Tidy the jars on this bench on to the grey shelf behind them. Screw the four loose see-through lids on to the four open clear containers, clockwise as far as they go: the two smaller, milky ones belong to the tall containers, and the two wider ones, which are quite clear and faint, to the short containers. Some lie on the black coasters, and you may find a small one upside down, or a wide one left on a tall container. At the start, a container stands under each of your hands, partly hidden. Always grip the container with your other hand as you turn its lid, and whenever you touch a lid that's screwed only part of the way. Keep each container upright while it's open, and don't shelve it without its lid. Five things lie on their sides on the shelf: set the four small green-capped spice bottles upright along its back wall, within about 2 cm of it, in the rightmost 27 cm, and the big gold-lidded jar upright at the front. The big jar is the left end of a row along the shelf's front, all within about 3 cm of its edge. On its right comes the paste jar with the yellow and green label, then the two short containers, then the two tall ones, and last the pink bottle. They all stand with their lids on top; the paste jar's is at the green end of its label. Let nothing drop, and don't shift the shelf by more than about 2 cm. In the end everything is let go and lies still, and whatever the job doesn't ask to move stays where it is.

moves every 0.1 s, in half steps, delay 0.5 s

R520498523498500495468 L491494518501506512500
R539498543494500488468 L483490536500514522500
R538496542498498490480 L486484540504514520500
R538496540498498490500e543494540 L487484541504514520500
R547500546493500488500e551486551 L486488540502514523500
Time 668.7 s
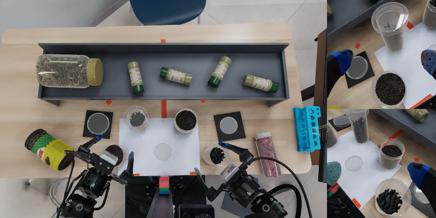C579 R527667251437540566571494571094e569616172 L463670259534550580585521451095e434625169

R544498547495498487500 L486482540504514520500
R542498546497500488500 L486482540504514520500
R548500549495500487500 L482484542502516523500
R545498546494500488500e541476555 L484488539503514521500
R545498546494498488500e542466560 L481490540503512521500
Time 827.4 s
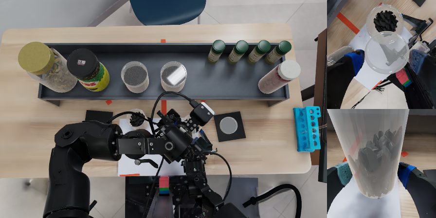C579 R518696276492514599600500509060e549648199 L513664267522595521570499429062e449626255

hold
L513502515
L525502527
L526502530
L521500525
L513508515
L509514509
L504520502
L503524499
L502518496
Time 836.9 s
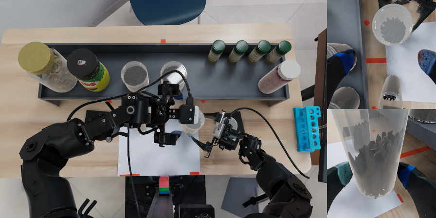C579 R518686277409514540540499592060e571637223 L508660277558581513499516401086e431625247

R508446526502510501490 L464504496508480473500
R515442538504512502490 L442518497507474472500
R514452540504512502490 L444514496507476472500
R515468547502512501490 L444508498507476472500
R516474556504512502490 L442506501507474470500
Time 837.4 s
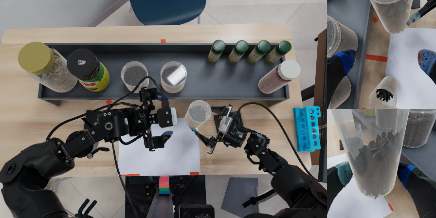C579 R519675281411512544544501590060e578631221 L503660277569568525516520403086e420626234

R518486566504512502490 L437510501507474472500
R517494568502512501490 L431518501506472474500
R517500561500510500490e485504537 L430530494505472476500
R516500554502510501490e486500535 L431542483501474478500
R512504535 L446540483500482487500
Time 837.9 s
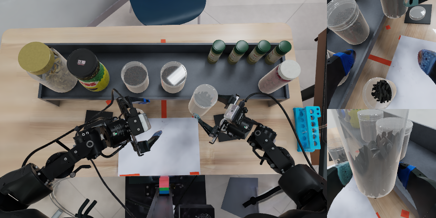C579 R522665291416510554554500584060e580628222 L490661277577545545541519411086e411623220

R508506526500504500490 L456548481498484490500
R509506524499506502490 L460558477501482489500
R510506525500506500490 L459572470499480488500
R506504516 L475550477497488492500
R508506511502506501490 L484554486498490495500
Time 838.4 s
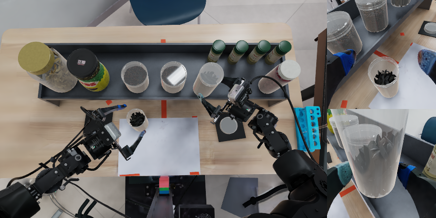C579 R525665305420509560560499580060e577630229 L475666276573526563562512422086e409621211

R511514505501508503490 L491562491500488491500
R514518504500508500490e498496508 L491580487497486492500
R512524499498506499490e498496508 L497574488498488495500
R508522497 L501562494499492497500
R509516500501504498490 L504550497499494497500
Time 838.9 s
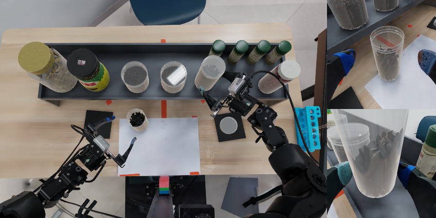C579 R527666309423508563563500577060e574631232 L467677272567518572572507431086e413627208

R504512500 L500534500e530526497
R501510498 L502526501498498499500
R501512498 L498522504499494497500
R501512498 L501522503
R501510498 L503518504
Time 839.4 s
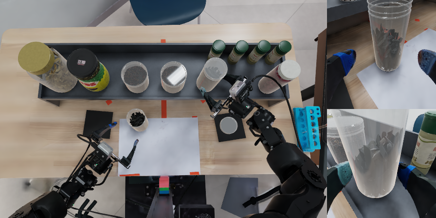C579 R530670309426508567567500574060e573632233 L467693271561515578579503438086e421637208

R501508498 L502514505
R501508498 L503516504501498498500
R501508498 L504516502
R501508498 L504512500
R501508498 L500506500
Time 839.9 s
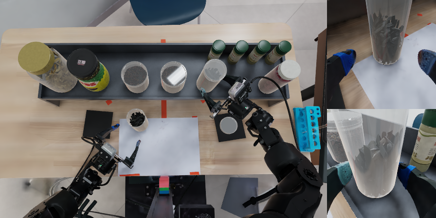C579 R529672309426508567567500574060e572633233 L468698271559514579580501440086e427642208

R501508498
R501508498
R499506497
R501506498 L504502500
R501504498
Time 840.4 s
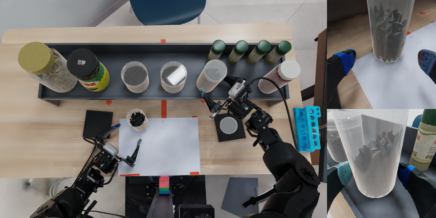C579 R530672309426506567567500574060e571633234 L468700271558514580581501441086e430644210

R501504498
R501504498
R501504498
R501504498
hold
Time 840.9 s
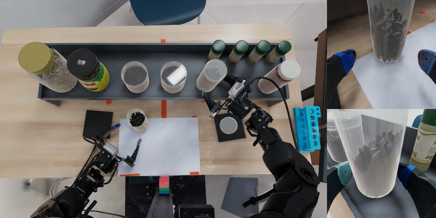C579 R530672310426506567567500574060e571633234 L468701271559514580581501441086e430644210

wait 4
R500502500500500500529
R500502500500500500529
R499494502500502504521
R498488504502502505500
R498490504
R499492502
R499494502
R518490484
